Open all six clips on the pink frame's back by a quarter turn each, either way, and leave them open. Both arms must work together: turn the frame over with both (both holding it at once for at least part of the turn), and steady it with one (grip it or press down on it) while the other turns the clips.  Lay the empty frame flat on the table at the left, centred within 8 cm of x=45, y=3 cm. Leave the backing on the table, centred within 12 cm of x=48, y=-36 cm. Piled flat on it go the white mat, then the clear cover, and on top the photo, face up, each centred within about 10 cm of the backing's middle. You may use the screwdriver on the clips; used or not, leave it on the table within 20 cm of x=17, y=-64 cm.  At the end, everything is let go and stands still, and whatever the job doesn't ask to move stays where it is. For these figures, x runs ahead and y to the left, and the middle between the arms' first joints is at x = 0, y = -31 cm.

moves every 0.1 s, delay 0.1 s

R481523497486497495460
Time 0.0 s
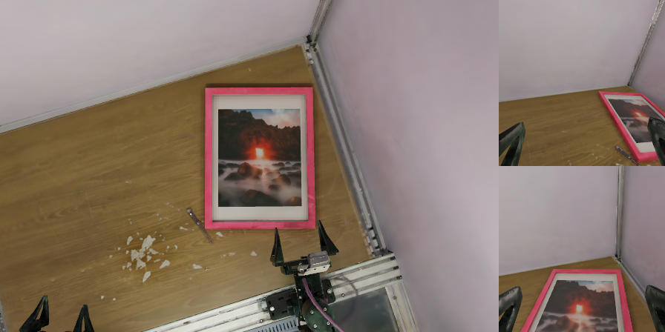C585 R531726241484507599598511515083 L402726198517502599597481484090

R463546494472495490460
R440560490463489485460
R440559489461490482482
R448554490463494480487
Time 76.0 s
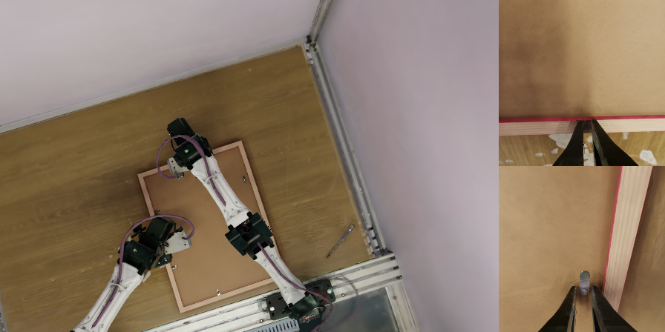C585 R471803283501600499466501594011 L439802220499600498532498405007

R493477510508504505506 L496516495495500503511
R488473518511508508500 L495516498497500504500
R505474502509523508500 L497498503502500501500
R524477482505536506500 L500480508508500498500
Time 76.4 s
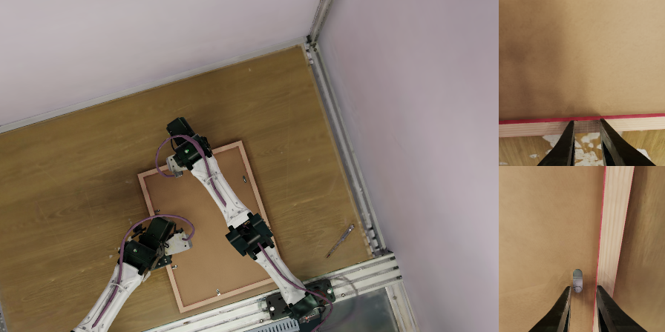C585 R469801285498600503471496596013 L439802219500600497532497405013

R541481467502547505500 L498477504507501499500
R541477472505553507500 L496475500505503500500
R539484480508556508500 L490479523503502501500
R542492478506557507500 L485488547500502503500
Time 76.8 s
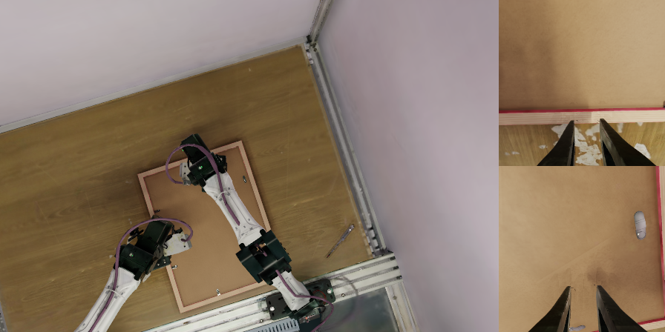C585 R484797270500600501514499599013 L440797221502600502532502405013

R542497475504557506500 L484499571500501503500
R542496474503557505500 L481515580499500503500
R541495475504558506500 L482520547496501505500
R542496475504558506500 L487516516495503505500
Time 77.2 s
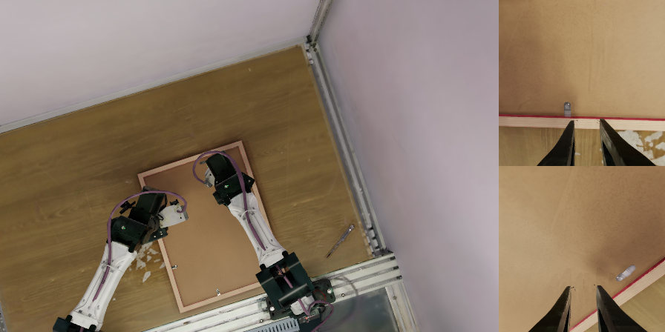C585 R498797258500600502561498579013 L437797247504600507535506407013

R543504470503554505500 L492506495495504504500
R544511467502550504500 L496498493497504503500
R530511478501535503500 L497497496499503503500
R515507491502522502500 L498497498499503502500
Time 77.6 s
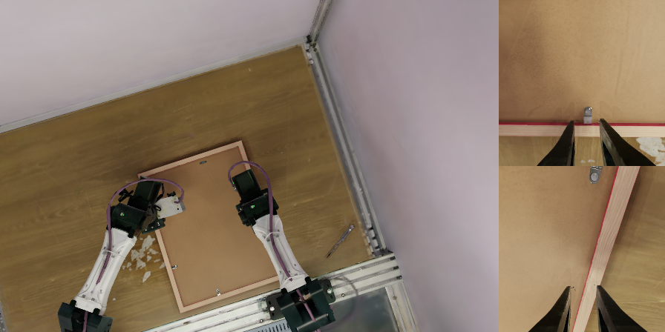C585 R513798246500600503591499542013 L435799245502600503534502406013

R502502505503511502500 L498497499500503502500
R499502506503506502500 L498497499500503502500
R499502503501503501500 L498497499500503502500
R500502502 L498497499500503502500
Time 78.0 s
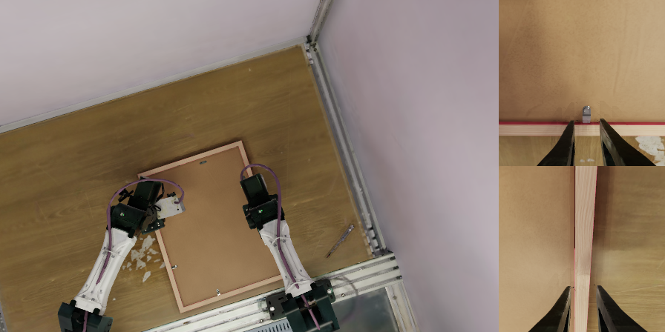C585 R513798247499600505594499534013 L435799245502600503534502406013

R500502501 L498497499500502502500
R500502501 L498497499500502502500
R500502501 L498497499500502502500
R500502501 L498497499500502502500
R500502501 L498497499500502502500
R500502501 L498497499
R500502501 L499497500
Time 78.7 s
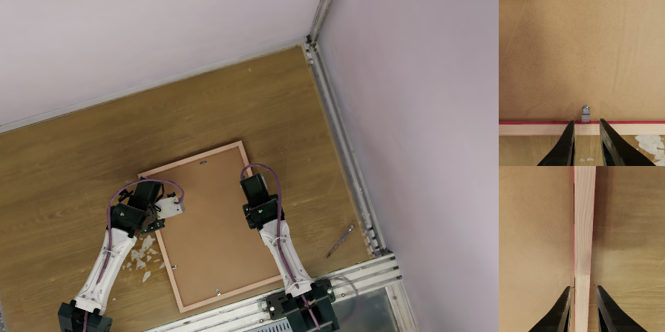C585 R513798248499600505594499533013 L435799245501600502533502406013

R500502500 L500497501
R500502499 L501497501
R500502499 L501497502
R501502499 L501497502
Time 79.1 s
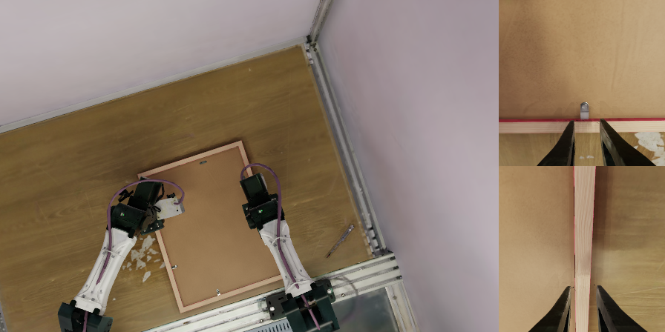C585 R513798248499600506595499533013 L434799245500600502533502406013

R501502498 L501497502
R501502498 L501498502
R501502498 L501498502
R501502498 L501498502
R501502498 L501498502
R501502498 L501498502
L501498501
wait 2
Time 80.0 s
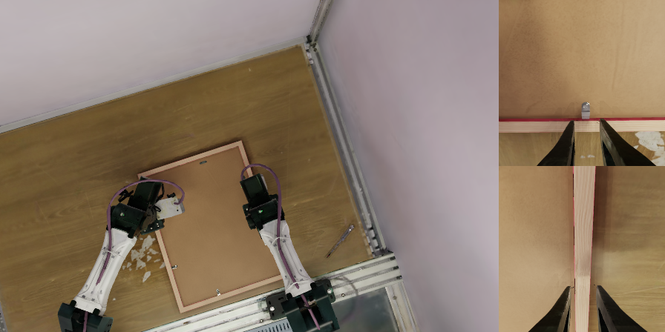C585 R513799248499600505595499533013 L435799245500600502533502405013

hold
R499506497498501500500 L501506502499501501514
R499511493496502499500 L501512504497501501514
R499514492495502498500 L501515503496500502509
R500515493494502498500 L500521500495500502500
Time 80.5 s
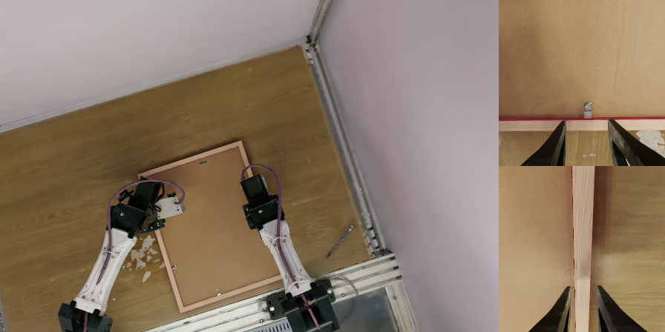C585 R514801246500600503595499531013 L435799247500600503532503405026

R499514494495501498500 L497524495494500502500
R499512495495500498500 L497521494494500502500
R499512495495499498500 L497525493494500502500
R500514494494499498500 L497531492492500503500
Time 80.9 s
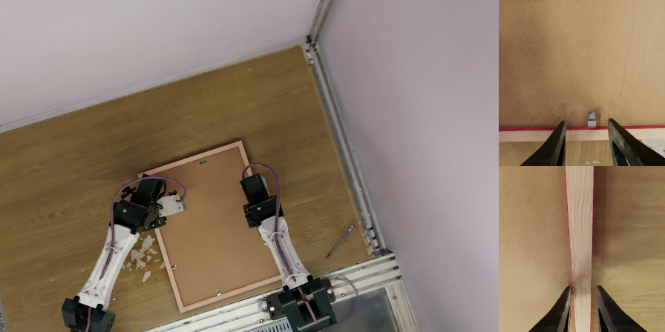C585 R514803246501600501595499530013 L435801247500600501532501405026

R500513494494499498500 L497529492492500503500
R500513494494499498500 L497525493494500503500
R500500500500500500500 L500500500500500500500
hold
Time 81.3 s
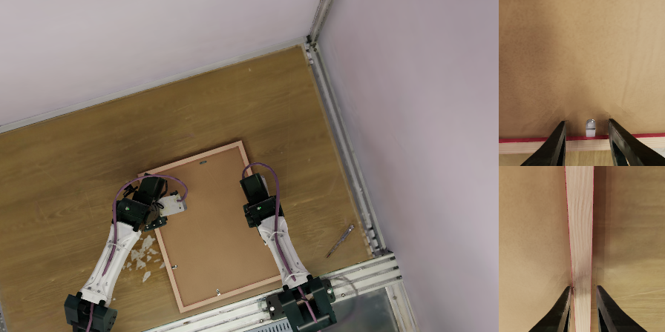C585 R514803246501600500595499530013 L435803246499600499532500405026

R500499500
hold
R500507497497499499500 L499506498499500501500
R500513494495499498500 L498511497497500501500
R500513494495499498500 L497516495496500502500
R500513494495499498500 L497520494495500502500
R500513494495499498500 L497520494495500502500
R500512494495499498500 L497520494495500502500
R500513494495499498500 L497520494495500502500
R500512494495499498500 L497520494495500502500
R500513494495499498500 L497519494495500502500
R500513494495499498500 L497519494495500502500
R500513494495499498500 L497519494495500502500
R500513494495499498500 L497519494495500501500
R500513494495499498500 L497519494495500501474
R500513494495499498500 L497519494495500501474
R500512494495499498500 L497519493495500502486
R500513494495499498500 L497519495496499502495
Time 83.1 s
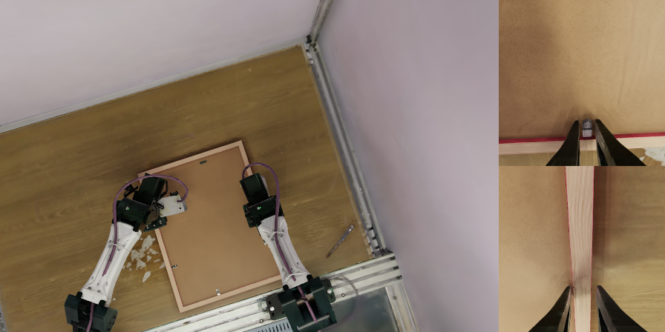C585 R514803246501600500595499530013 L435803246499600498531499405006

R500513494495499498500 L497519496496499502495
R500513494495499498500 L497519495496499502495
R500513494495499498500 L497519496496476502495
R500513494495499498500 L497519496496453502495
R500512494495499498500 L497519496496431503495
R500512494495499498500 L497519496497418503495
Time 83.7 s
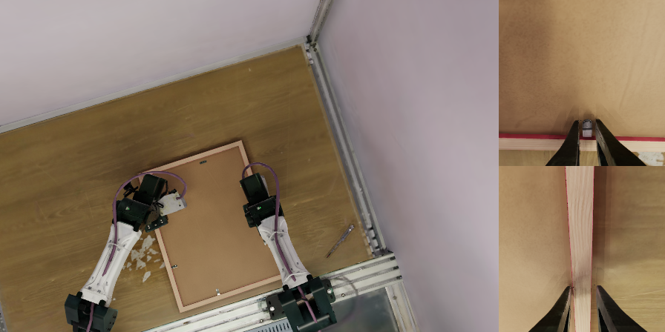C585 R514803246501600500595499530013 L435803246499600498561499421006

R500513494495499498500 L497519496497412504495
R500512494495499498500 L497519496497409504495
R500513494495499498500 L496519496497407504495
R500513494495499498500 L496519497497404504495
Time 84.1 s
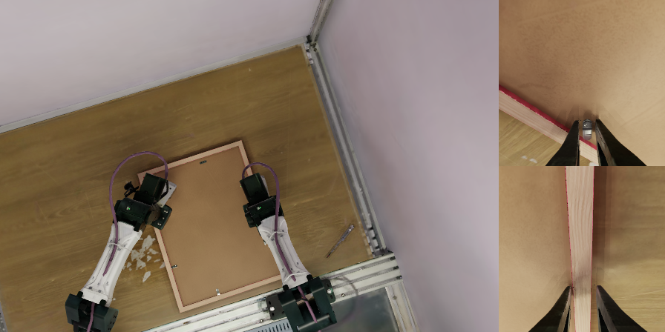C585 R514803246501600500595499530013 L436803246499600497596500473006

R500512494495499498500 L496519497497426504495
R500512494495499498500 L495519497497448503495
R500513494495499498500 L494519498497468503495
R500513494495499498500 L494519497497482503495
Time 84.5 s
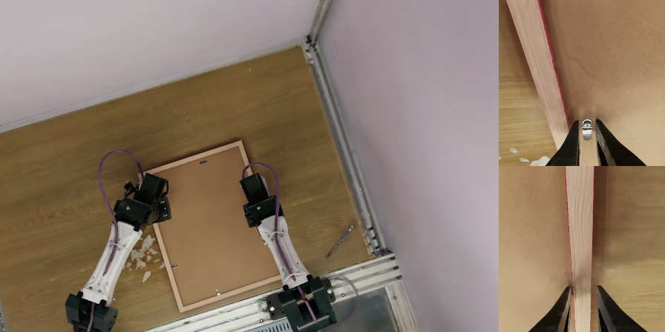C585 R514803246501600500595499530013 L436803246500600497596501527006

R500512494495499498500 L494519497496489503495
R500513494495499498500 L494519497496493503495
R500513494495499498500 L494519497496494503495
R500513494495499498500 L494519497497495503495
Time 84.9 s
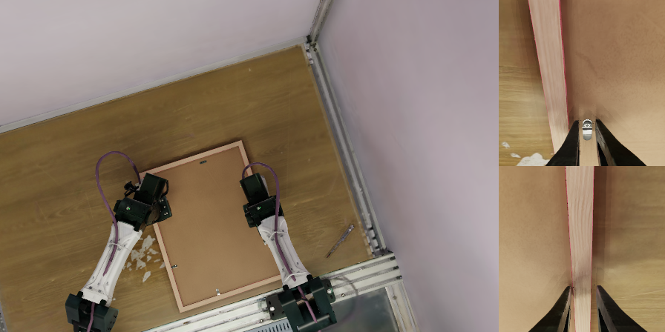C585 R514803246501600500595499530013 L436803246500600497594501533006

R500513494495499498500 L494519497497496503495
R500513494495499498500 L497500500501499501514
R500513494495499498500 L501480503504501498507
R500513494495499498500 L502477506506499498506
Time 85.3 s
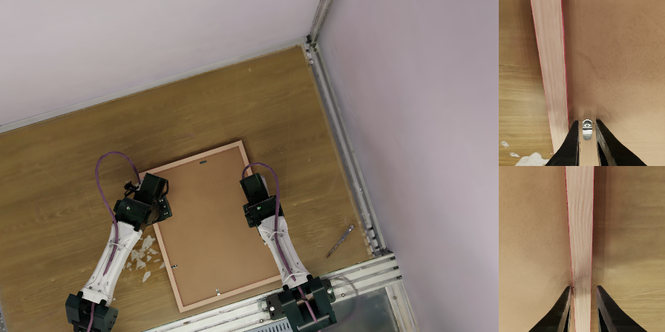C585 R514803246501600500595499530013 L435803246499600497594502534016

R500513494495499498500 L505474511509497496500
R500513494495499498500 L520474490508497496500
R500513494495499498500 L534474468507497496500
R500513494495499498500 L547474447506498496500
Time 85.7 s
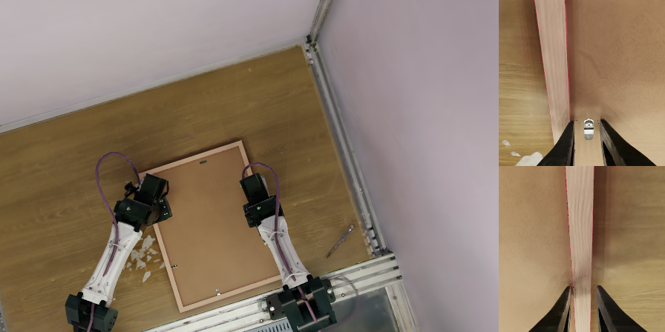C585 R514803246501600500595499530013 L437803242499600497594502535013

R500512494495499498500 L555474441506498496500
R500513494495499498500 L555477445507496495500
R500513494495499498500 L551480448506494495500
R500513494495499498500 L548484448505493495500
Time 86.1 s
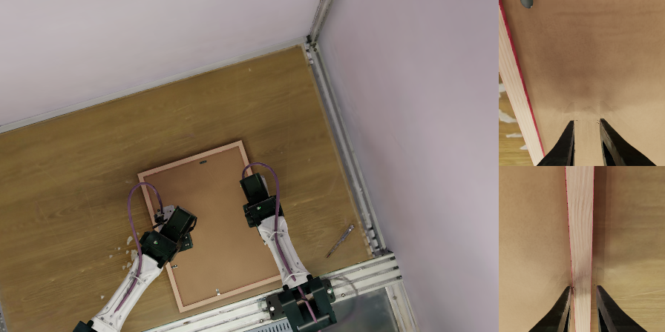C585 R514803246501600500595499530013 L457800219499600498595502530013

R500513494495499498500 L548484446504492495500
R500513494495499498500 L549485445505493494500
R500513494495499498500 L551484445505493494500
R500512494495499498500 L549491445504495494500
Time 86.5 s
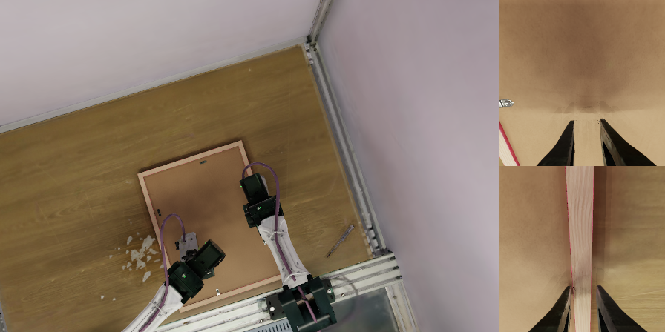C585 R514803246501600500595499530013 L470800202499600498596502529013

R500512494495499498500 L547498444503496495500
R500513494495499498500 L529498463502496496500
R500513494495499498500 L515495483502494496500
R500513494495499498500 L504492501502493496500
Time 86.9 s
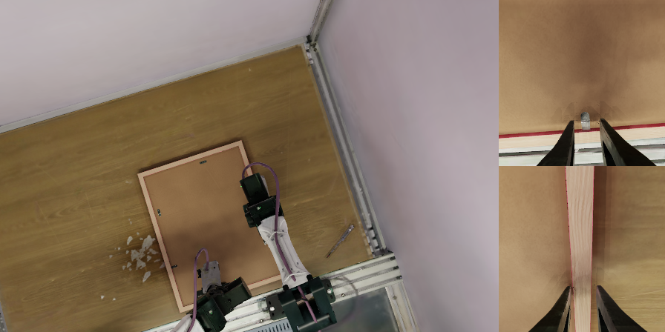C585 R514803246501600500595499530013 L482801185500600499597500525013

R500513494495499498500 L499492508502493496500
R500513494495499498500 L499492507502494497500
R500513494495499498500 L499492505502495497500
R500513494495499498500 L499492505502496497500
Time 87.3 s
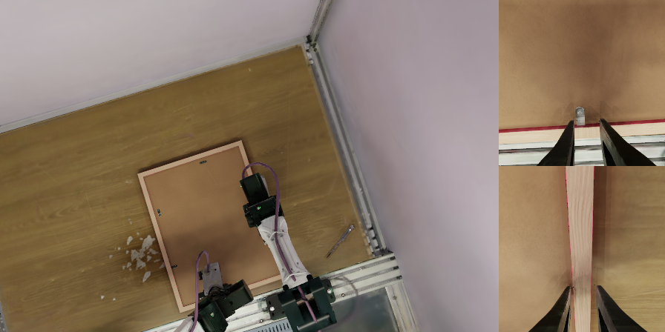C585 R514803246501600500595499530013 L482801186500600500596500528013

R500512494495499498500 L499492505502496497500
R500513494495499498500 L499492505502496497500
R500512494495499498500 L499492504502496497500
R500513494495499498500 L498492504502496497500
R500513494495499498500 L498492505502497497500
R500513494495499498500 L498492505502497497500
R500512494495499498500 L499491505502497497500
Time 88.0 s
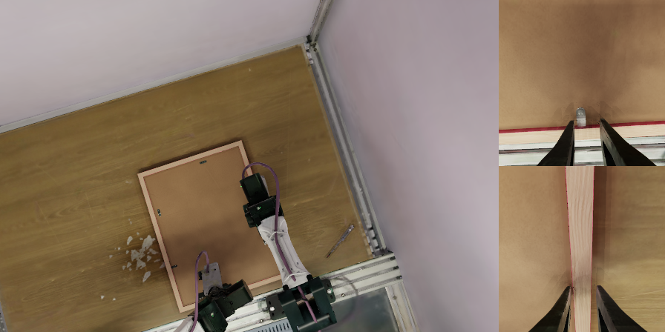C585 R514803246501600500595499530013 L482801186500600500596500529013

R500513494495499498500 L499491505502497497500
R500513494495499498500 L499491505502497497500
R500513494495499498500 L499491505502497497500
R500513494495499498500 L499491505502497497500
R500513494495499498500 L499491505502497497500
R500513494495499498500 L500491504502497497500
R500513494495499498500 L501492502501498498500
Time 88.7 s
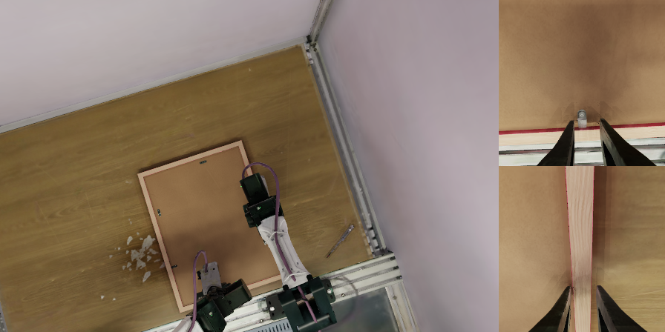C585 R514803246501600500595499530013 L482800187502600501595498530013

R500513494495499498500 L501495501
R500513494495499498500 L500497500
R500512494495499498500 L501497501
R500513494495499498500 L501497501
R500513494495499498500 L499504499500500501514
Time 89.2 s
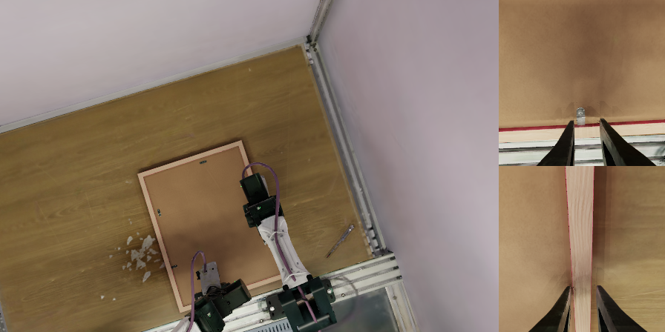C585 R514803246501600500595499530013 L482800187502600501595498531013

R500513494495499498500 L497510498499500503514
R500512494495499498500 L496513497498500503509
R500513494495499498500 L496515497498500504500
R500512494495499498500 L496517497498500504500
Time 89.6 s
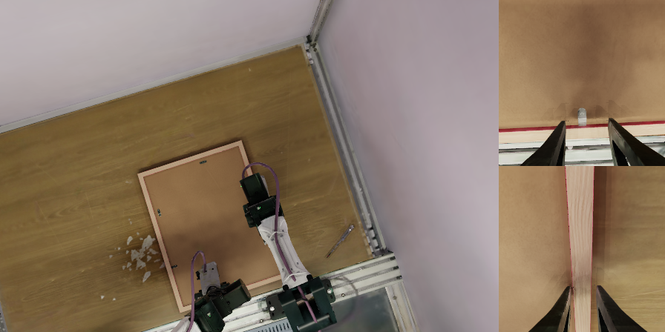C585 R514803246501600500595499530013 L481800187502600500595498531026

R500513494495499498500 L497518498497500505500
R500512494495499498500 L496522497497500506500
R500513494495499498500 L495526496496500507500
R500513494495499498500 L496521497497500506500
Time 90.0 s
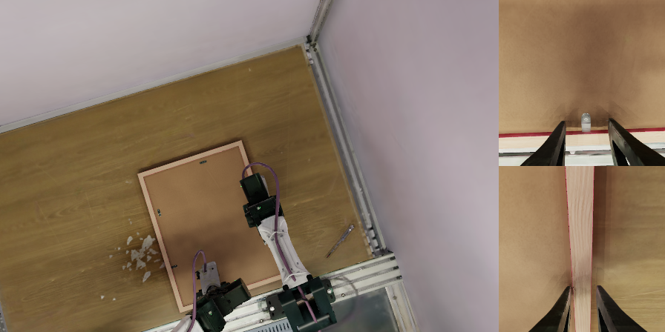C585 R514803246501600500595499530013 L481803187499600499595501531026

R500513494495499498500 L497516498498500504500
R500513494495499498500 L497516498498500504500
R500512494495499498500 L497516498498500504500
R500513494495499498500 L497516498498500504500
R500513494495499498500 L497516498498500504500
R500512494495499498500 L497515498498500504500
R500513494495499498500 L497515498498500504500
R500513494495499498500 L497515498498500504474
R500513494495499498500 L497515498498500504474
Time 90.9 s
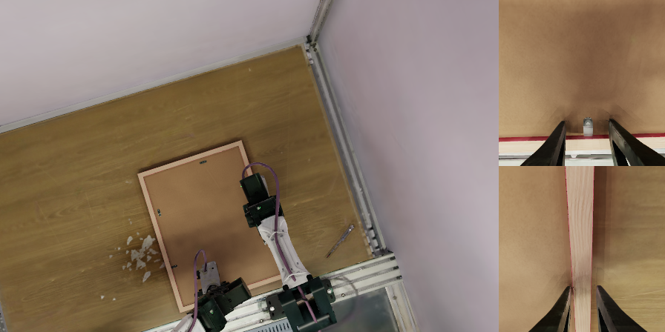C585 R514803246501600500595499530013 L481803187500600499595500531014

R500512494495499498500 L495515497497500505486
R500513493495499498500 L496515497497500505496
R500513493495499498500 L496515497497500505495
R500513493495499498500 L496515497497500505495
R500512493495499498500 L496515497497523504495
R500513493495499498500 L496515497497546504495
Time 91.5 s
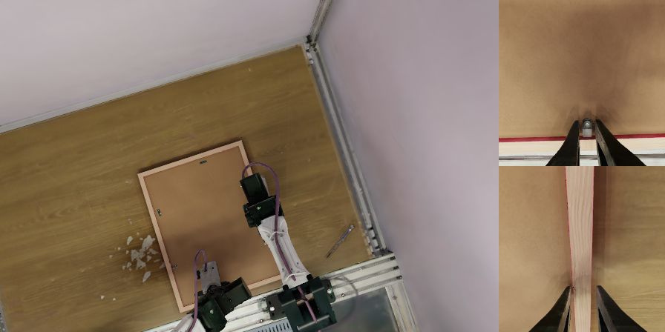C585 R514803246501600500595499530013 L481803187499600499595501530006

R500512493495499498500 L496515497497568504495
R500513493495499498500 L496515497497580503495
R500513493495499498500 L497515497497588503495
R500513493495499498500 L497515497496591503495
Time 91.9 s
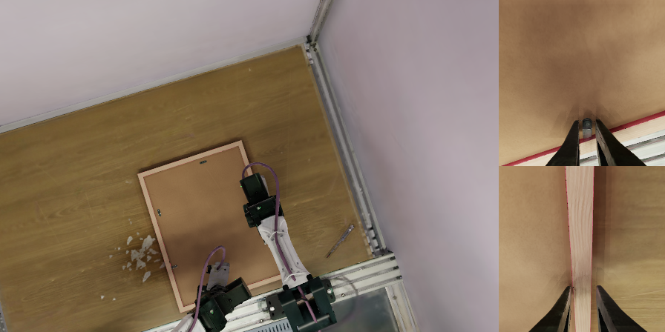C585 R514803246501600500595499530013 L480803187498600499592502462006

R500513493495499498500 L497515496496592503495
R500512493495499498500 L498515496496593503495
R500513493495499498500 L498515496496571503495
R500513493495499498500 L499515495496548503495
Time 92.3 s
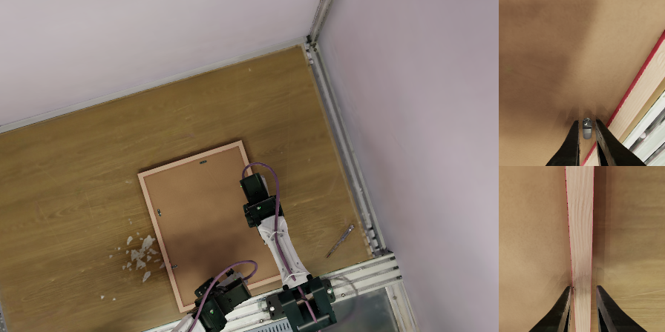C585 R514803246501600500595499530013 L480803187497600500544502410006

R500513493495499498500 L499515495496528503495
R500512493495499498500 L499515495496516503495
R500513493495499498500 L499515495496509503495
R500513493495499498500 L499515495497506503495
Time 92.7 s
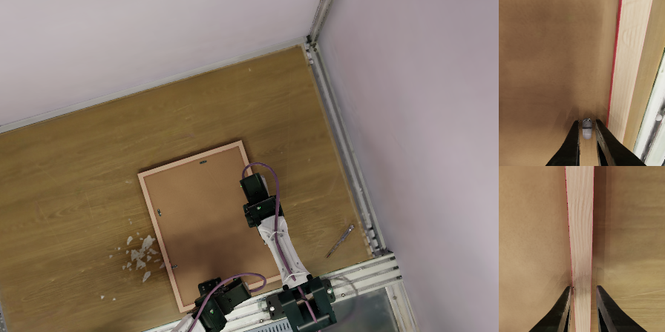C585 R514803246501600500595499530013 L480803187497600501530502405006

R500513493495499498500 L499515495497505503495
R500512493495499498500 L499515495497504503495
R500512493495499498500 L499515495496503503495
R500513493495499498500 L501498499500501499514
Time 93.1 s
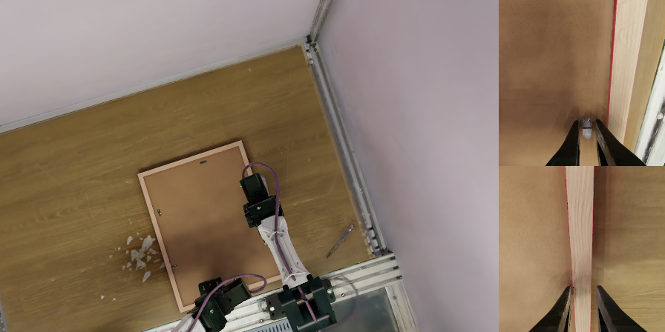C585 R514803246501600500595499530013 L480803187497600501529502404006

R500513493495499498500 L504480502503499495507
R500512493495499498500 L505477503504501494506
R500513493495499498500 L507474502504503492500
R500513493495499498500 L485476513503503493500
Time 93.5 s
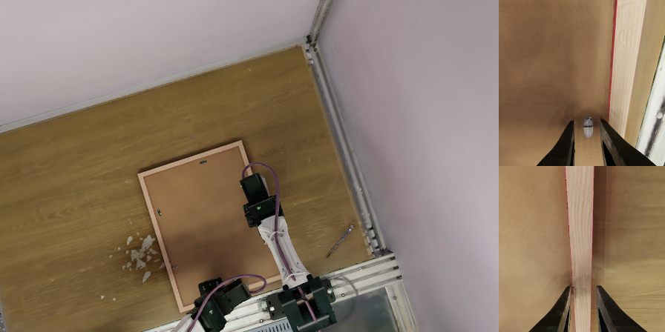C585 R514803246501600500595499530013 L480801187499600502529503404013

R500512493495499498500 L461481524502503496500
R500513493495499498500 L441486535502502497500
R500513493495499498500 L436487542502502497500
R500513493495499498500 L438495538502502497500
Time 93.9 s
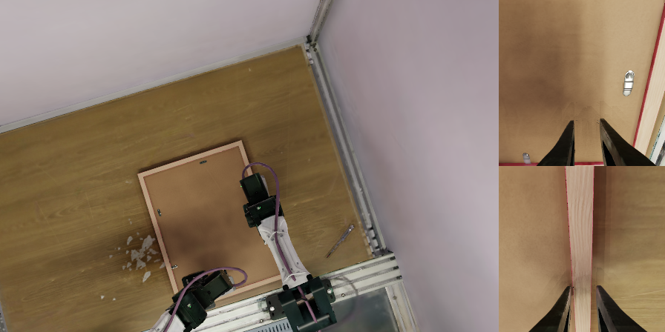C585 R514803246501600500595499530013 L463798196499600503533503406013

R500512493495499498500 L442503533501502498500
R500513493495499498500 L464505520501503498500
R500513493495499498500 L485501510501505498500
R500513493495499498500 L503495504502506496500
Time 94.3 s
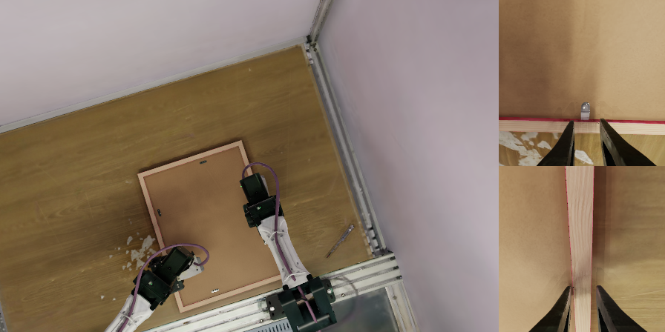C585 R514803246501600500595499530013 L446800204498600502536502407013

R500513493495499498500 L510493500502506496500
R500513493495499498500 L509493499502505497500
R500513493495499498500 L508493499501504497500
R500513493495499498500 L508493499501504497500
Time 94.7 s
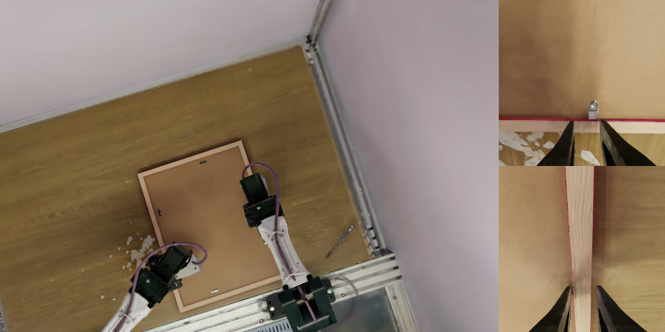C585 R514803246501600500595499530013 L447800205498600502534503406013

R500513493495499498500 L508493499501503497500
R500512493495499498500 L508493499501503497500
R500513493495499498500 L508493499501503497500
R500513493495499498500 L508493499501503497500
R500513493495499498500 L508493499501503497500
R500512493495499498500 L507493499501503497500
R500513493495499498500 L507493499501503497500
R500513493495499498500 L506493500501502497500
R500512493495499498500 L505494500501502497500
R500512493495499498500 L505495500501501497500
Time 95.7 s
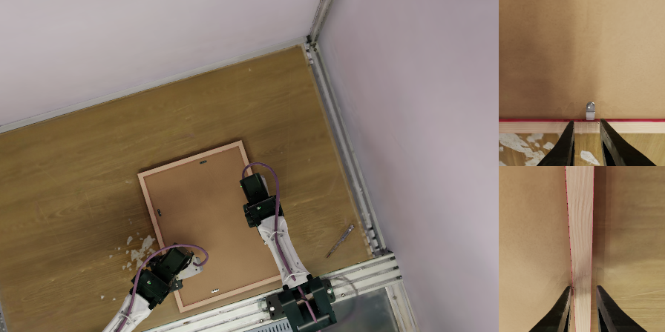C585 R514803246501600500595499530013 L447800205499600503533503406013

R500513493495499498500 L505495500501501497500
R500512493495499498500 L505495500501501497500
R500513493495499498500 L505495500
R500513493495499498500 L505496499
R500513493495499498500 L504496499
R500513493495499498500 L504497499
R500513493495499498500 L503498499
R500513493495499498500 L503498499
R500512493495499498500 L504497501500501498514
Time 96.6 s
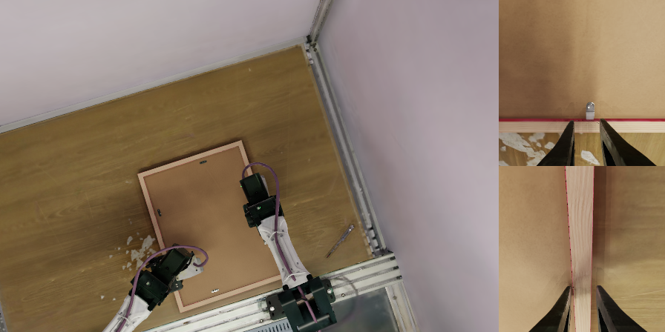C585 R514803246501600500595499530013 L448799205500600503533503406013

R500513493495499498500 L506496503500501498514
R500513493495499498500 L506496503500501498509
R500513493495499498500 L505496503
R500513493495499498500 L505496503
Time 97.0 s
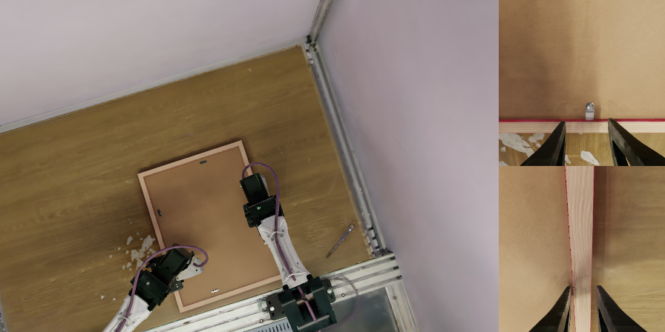C585 R514803246501600500595499530013 L448799205500600503532503405026

R500512493495499498500 L505496503
R500513493495499498500 L505496503
R500513493495499498500 L505496503
R500513493495499498500 L505497503
R500513493495499498500 L503498502
R500513493495499498500
R500513493495499498500
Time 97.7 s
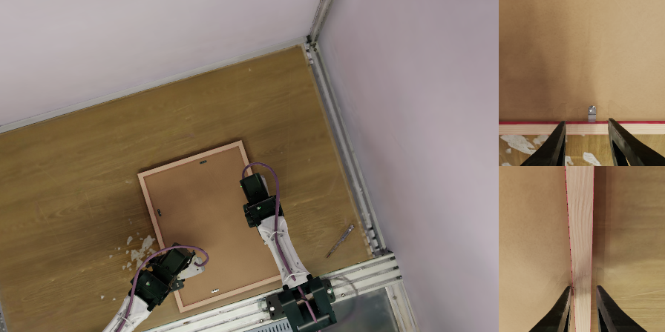C585 R514803246501600500595499530013 L449798206502600504532503405026

R500513493495499498500
R500512493495499498500 L499509498498500502500
R500513493495499498500 L497516496496500504500
R500513493495499498500 L497519496495500504500
R500513493495499498500 L496521495495500505500
R500513493495499498500 L496519496495500504500
R500513493495499498500 L497516496496500504500
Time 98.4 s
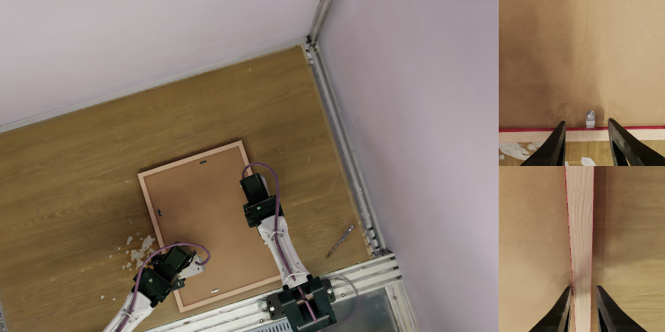C585 R514803246501600500595499530013 L449801205500600501532501405026

R500513493495499498500 L496518495495500504500
R500512493495499498500 L496521495495500505500
R500512493495499498500 L496518496495500504500
R500513493495499498500 L497515496496500503500
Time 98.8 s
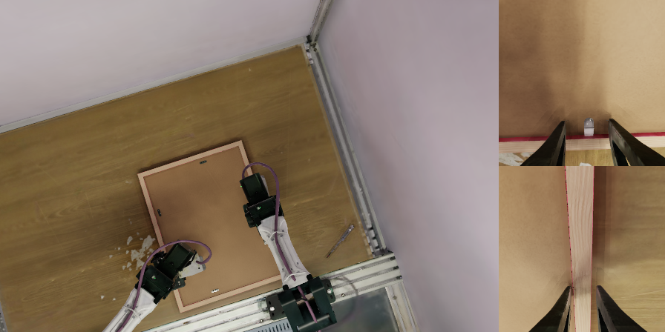C585 R514803246501600500595499530013 L449803204498600499532499405026

R500513493495499498500 L496514496497500503500
R500513493495499498500 L496514495497500503500
R500512493495499498500 L496515495497500503500
R500512493495499498500 L496515495496500503500
R500512493495499498500 L496515495497500503500
R500513493495499498500 L496514495497500503500
R500513493495499498500 L496514495497500503500
R500513493495499498500 L496515495496500503500
R500513493495499498500 L496515495497500503500
R500513493495499498500 L496515495497500503500
R500513493495499498500 L496514495497500503500
R500512493495499498500 L496515495496500503500
R500512493495499498500 L496514495496500503500
R500512493495499498500 L496514495497500503500
R500513493495499498500 L496514495497500503500
R500513493495499498500 L496515496497500503500
R500512493495499498500 L496515495496500503500
R500513493495499498500 L496515495497500503500
R500513493495499498500 L496514495497500503500
R500513493495499498500 L496514495496500503500
R500513493495499498500 L496515495496500503500
R500513493495499498500 L496515495497500503500
R500513493495499498500 L496514495497500503500
R500512493495499498500 L496514495497500503474
R500513493495499498500 L496515495496500503474
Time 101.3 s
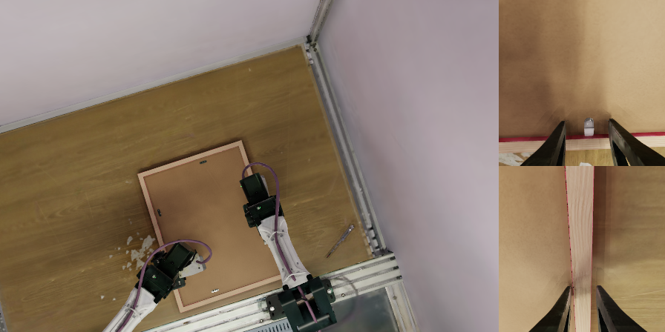C585 R514803246501600500595499530013 L449803205498600499532500405014

R500513493495499498500 L496515494496500503486
R500513493495499498500 L494515496497499504495
R500513493495499498500 L494515496497499504495
R500513493495499498500 L494515496497499504495
R500513493495499498500 L494515496497476504495
R500513493495499498500 L494515496497453505495
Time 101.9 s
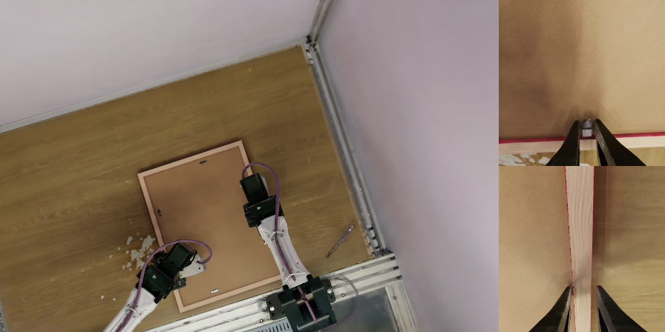C585 R514803246501600500595499530013 L449803204499600498533499406006

R500513493495499498500 L494515496498432505495
R500513493495499498500 L494514496498419505495
R500512493495499498500 L494514497498413506495
R500513493495499498500 L494515497498410506495
